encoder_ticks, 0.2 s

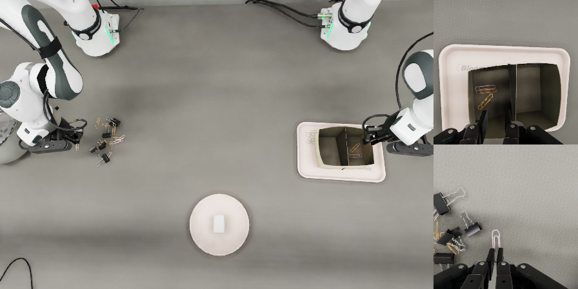R joints 16 13 -16 -144 8 156 -13, 464 -529 59, -1 0 -100, 12 -99 0, 8. L joints -10 8 11 -134 -20 139 18, 508 498 140, 0 -20 -98, -2 -98 20, 27. Camera 835 42 1035, -34 -4 -94, -1 100 -4
2232,2199,1861,413,2145,3824,1904,8,1934,2136,2174,522,1816,3629,2255,27

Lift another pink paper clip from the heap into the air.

2232,2204,1861,419,2145,3824,1904,0,1934,2136,2174,522,1816,3629,2255,26
